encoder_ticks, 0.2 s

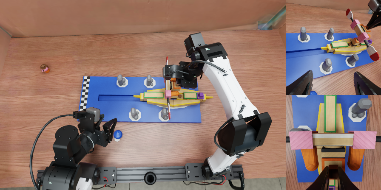R joints 12 107 100 -78 -16 -75, 349 -127 197, 5 27 -96, 100 -4 4, 13. L joints -9 27 39 -44 22 -11, 192 151 258, 73 -50 -47, -37 -86 34, 57. Camera 32 32 909, 36 -1 -93, -4 -100 0
2189,3261,3188,1159,1871,1195,13,1945,2351,2495,1552,2296,1923,57

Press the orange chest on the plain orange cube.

2191,3267,3165,1166,1879,1202,0,1945,2351,2495,1552,2296,1923,57
